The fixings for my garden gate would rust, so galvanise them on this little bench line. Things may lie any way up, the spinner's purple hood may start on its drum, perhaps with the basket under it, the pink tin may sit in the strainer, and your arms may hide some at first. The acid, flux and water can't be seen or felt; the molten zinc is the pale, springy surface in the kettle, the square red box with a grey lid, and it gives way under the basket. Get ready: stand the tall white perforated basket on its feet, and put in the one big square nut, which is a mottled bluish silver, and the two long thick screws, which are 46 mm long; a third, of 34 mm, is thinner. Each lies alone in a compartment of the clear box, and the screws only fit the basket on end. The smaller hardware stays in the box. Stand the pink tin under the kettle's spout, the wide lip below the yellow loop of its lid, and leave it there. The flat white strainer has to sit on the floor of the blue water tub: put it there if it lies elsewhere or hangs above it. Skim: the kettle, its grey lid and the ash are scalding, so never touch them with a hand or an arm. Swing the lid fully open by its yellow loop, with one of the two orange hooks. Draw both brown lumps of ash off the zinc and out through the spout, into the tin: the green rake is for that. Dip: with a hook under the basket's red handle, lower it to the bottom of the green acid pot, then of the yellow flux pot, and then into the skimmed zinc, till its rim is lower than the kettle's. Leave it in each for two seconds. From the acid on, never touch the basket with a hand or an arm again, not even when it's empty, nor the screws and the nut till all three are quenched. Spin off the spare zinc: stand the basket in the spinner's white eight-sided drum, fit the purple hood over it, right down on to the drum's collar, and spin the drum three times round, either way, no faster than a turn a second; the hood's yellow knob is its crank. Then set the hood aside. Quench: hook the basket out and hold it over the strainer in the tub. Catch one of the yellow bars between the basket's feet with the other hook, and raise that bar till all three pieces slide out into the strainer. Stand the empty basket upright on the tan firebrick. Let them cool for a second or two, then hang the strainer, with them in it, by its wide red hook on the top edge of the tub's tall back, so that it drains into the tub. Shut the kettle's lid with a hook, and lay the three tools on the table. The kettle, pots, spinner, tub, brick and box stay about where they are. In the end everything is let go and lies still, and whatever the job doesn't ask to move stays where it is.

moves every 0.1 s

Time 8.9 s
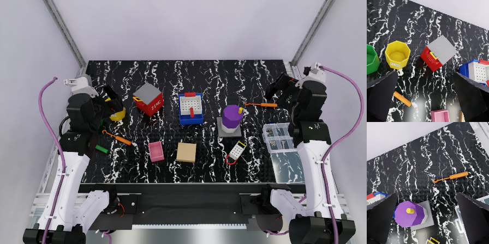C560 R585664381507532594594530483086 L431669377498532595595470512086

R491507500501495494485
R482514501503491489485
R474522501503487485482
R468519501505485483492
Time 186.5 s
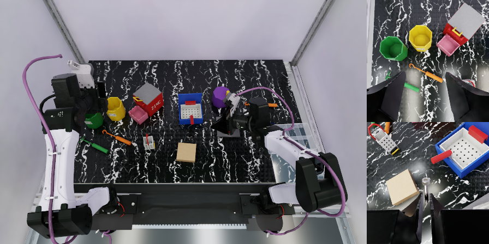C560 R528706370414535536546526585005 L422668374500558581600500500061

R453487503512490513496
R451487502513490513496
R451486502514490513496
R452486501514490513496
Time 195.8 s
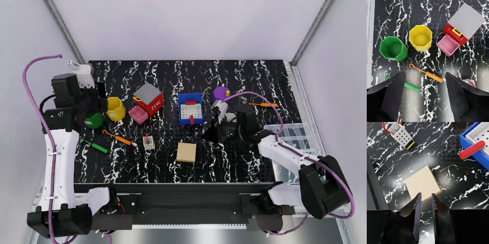C560 R520709359415543531547536580011 L422668374500558581600500500061

R538505492491507488500
R542503491491507488500
R544505489490507487500
R538506490490506488500
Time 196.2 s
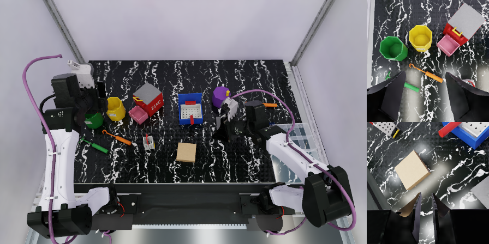C560 R531708360423554535559537572011 L422668374500558581600500500061

R541505489490507487500
R543506487489507487500
R538505488491506489500
R542505489490508488500
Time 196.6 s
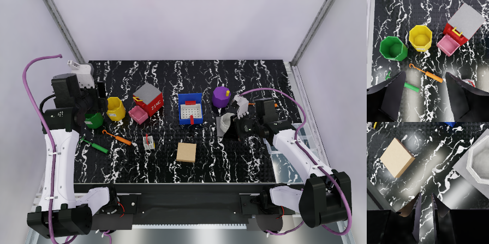C560 R543709360432564536569537563011 L422668374500558581600500500061

R542507488488508487500
R537506489489507488500
R542507491489508487500
R543510488487508487500
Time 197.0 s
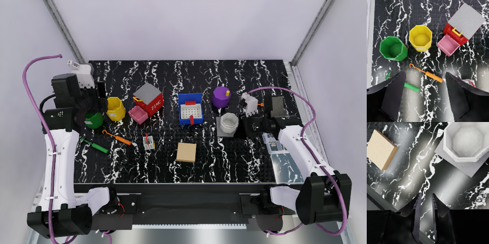C560 R553709360443573537578534553011 L422668374500558581600500500061

R539510488487507488500
R542509489487508488500
R543509488486509487500
R539508488488508488500
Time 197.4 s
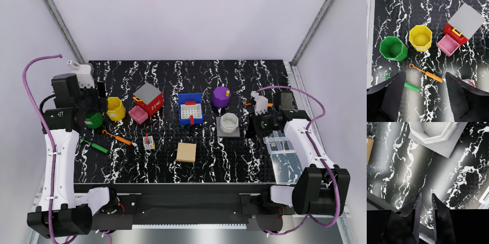C560 R566711361456582535587530540011 L422668374500558581600500500061

R541508488487508488500
R542508488487508487500
R538506489488507489500
R541507489488508488500
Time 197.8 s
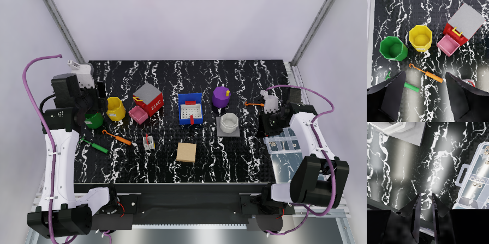C560 R577712361468589532593523528011 L422668374500558581600500500061

R542507489487508488500
R538507489488507489500
R541508489487508488500
R542509487486508488500
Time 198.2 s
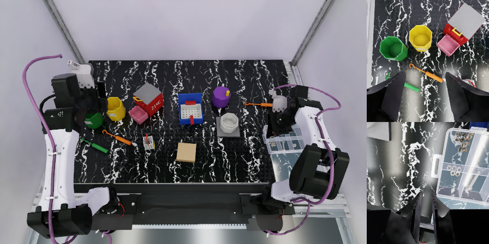C560 R589715362481595526597515517011 L422668374500558581600500500061

R538507487487507489500
R541509487486508489500
R541511485485508489500
R534509485487507491500
